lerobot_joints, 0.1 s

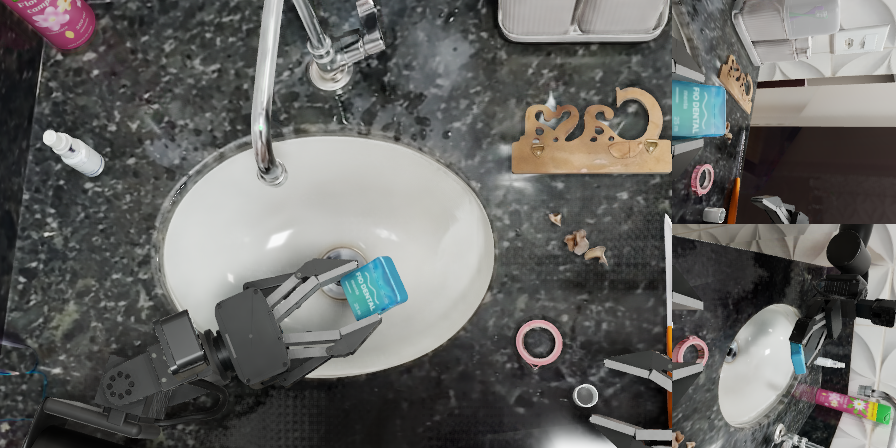R joints 52 -49 -2 -135 -10 -4 39, 200 -112 78, 27 89 -37, 96 -25 12, 42. L joints 37 26 1 -121 14 -6 -51, 279 109 80, 42 -90 -13, -91 -42 -2, 45. Camera 174 -5 859, 21 17 -96, 4 -99 -16
{"right_j1.pos": 52.0, "right_j2.pos": -48.7, "right_j3.pos": -2.3, "right_j4.pos": -134.6, "right_j5.pos": -10.0, "right_j6.pos": -4.3, "right_j7.pos": 38.9, "right_grip.pos": 39, "left_j1.pos": 36.5, "left_j2.pos": 25.9, "left_j3.pos": 0.6, "left_j4.pos": -120.9, "left_j5.pos": 13.8, "left_j6.pos": -5.8, "left_j7.pos": -51.1, "left_grip.pos": 42}

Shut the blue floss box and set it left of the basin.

{"right_j1.pos": 52.8, "right_j2.pos": -49.1, "right_j3.pos": -2.7, "right_j4.pos": -133.6, "right_j5.pos": -11.4, "right_j6.pos": -2.8, "right_j7.pos": 39.7, "right_grip.pos": 39, "left_j1.pos": 42.3, "left_j2.pos": 24.2, "left_j3.pos": 6.0, "left_j4.pos": -124.1, "left_j5.pos": 15.7, "left_j6.pos": -2.1, "left_j7.pos": -46.4, "left_grip.pos": 32}
